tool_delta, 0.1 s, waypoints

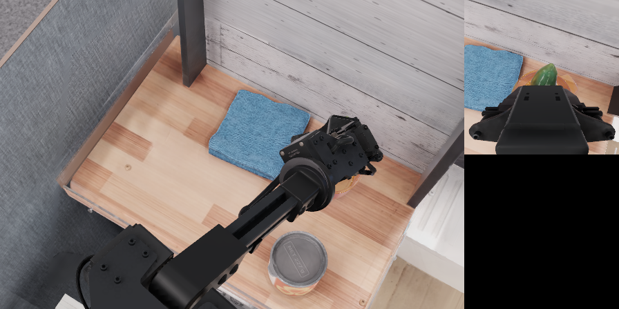R 120 689 302, 9 90 44, 98 -1 -20, 32. Camera 764, 0 92 39, 100 0 0

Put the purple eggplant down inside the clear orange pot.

R494499511500499500468
